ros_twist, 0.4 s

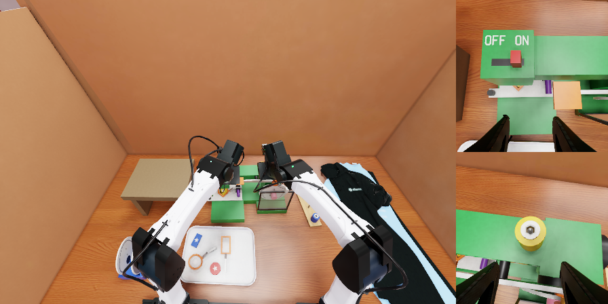R 452 -73 263, 67 12 -73, 18 -98 0, 51. L 401 90 276, 56 -1 -83, 1 -100 2, 36. Camera -41 52 863, 70 5 -71, 3 -100 -3

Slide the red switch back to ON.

right_twist: {linear: {x: 0.000, y: 0.000, z: 0.000}, angular: {x: 0.00, y: 0.00, z: 0.00}}
right_gripper: {position: 0.052}
left_twist: {linear: {x: -0.001, y: 0.000, z: 0.000}, angular: {x: 0.01, y: 0.00, z: -0.01}}
left_gripper: {position: 0.036}
